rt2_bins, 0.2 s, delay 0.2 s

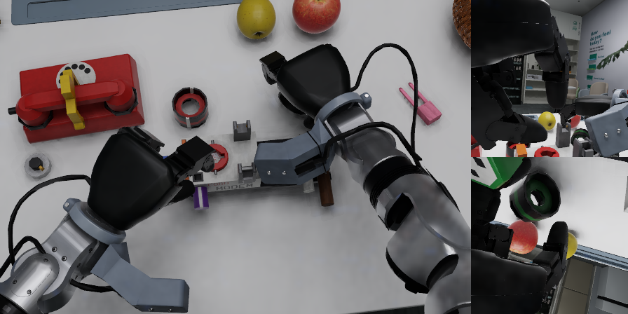R 400 -76 35, 27 4 -96, 77 59 24, 63, tips 1 44 130, -1 118 125, -41 42 60. L 263 57 145, 39 -51 -77, -39 66 -64, 24, tips 6 -67 119, 2 -105 125, -40 -49 61. Camera 54 30 776, 34 -3 -94, -8 -100 0

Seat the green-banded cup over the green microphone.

0 128 128 127 128 128 128 71 128 128 128 128 128 128 128 128 128 128 128 128 128 128 128 174 128 128 128 128 128 128 128 128 128
